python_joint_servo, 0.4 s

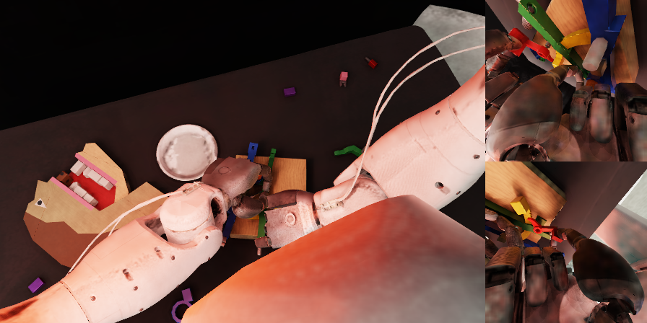R joints 120 -16 -68 120 -106 -26 -22, 276 -51 81, 5 2 -100, -58 -82 -4, 5, tips -45 -86 191, -45 -100 193, -28 -77 96, -8 -81 89, 9 -88 81. L joints 73 -35 -14 95 -92 -7 -13, 376 -70 63, -17 -48 -86, 95 -33 0, 0, tips -45 90 186, -45 96 188, -29 79 95, -10 81 92, 9 87 82. Camera 186 62 801, 34 -14 -93, -37 -93 0
right.servo_j([2.094, -0.284, -1.178, 2.093, -1.846, -0.457, -0.392])
right.gripper.move(0.005)
right.move_thumb(-0.045, -0.086, 0.191)
right.move_index(-0.045, -0.100, 0.193)
right.move_middle(-0.028, -0.077, 0.096)
right.move_ring(-0.008, -0.081, 0.089)
right.move_little(0.009, -0.088, 0.081)
left.servo_j([1.270, -0.607, -0.245, 1.650, -1.599, -0.123, -0.229])
left.gripper.move(0.000)
left.move_thumb(-0.045, 0.090, 0.186)
left.move_index(-0.045, 0.096, 0.188)
left.move_middle(-0.029, 0.079, 0.095)
left.move_ring(-0.010, 0.081, 0.092)
left.move_little(0.009, 0.087, 0.082)

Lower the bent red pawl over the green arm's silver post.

right.servo_j([2.062, -0.308, -1.160, 2.079, -1.871, -0.434, -0.390])
right.gripper.move(0.000)
right.move_index(-0.044, -0.099, 0.192)
left.servo_j([1.269, -0.606, -0.247, 1.648, -1.600, -0.122, -0.235])
